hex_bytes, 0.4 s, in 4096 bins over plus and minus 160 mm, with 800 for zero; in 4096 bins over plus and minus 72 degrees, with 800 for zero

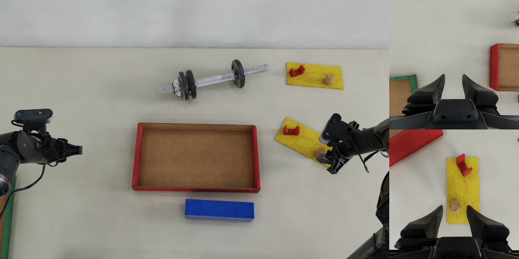R 384 867 335, -29 94 17, 53 1 85, 53. L -333 767 296, 1 94 35, 100 -1 -1, 39. Camera 909, 1 91 42, 100 -1 0

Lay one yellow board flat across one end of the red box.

7DC80588680080080073D8008008008008008009A5
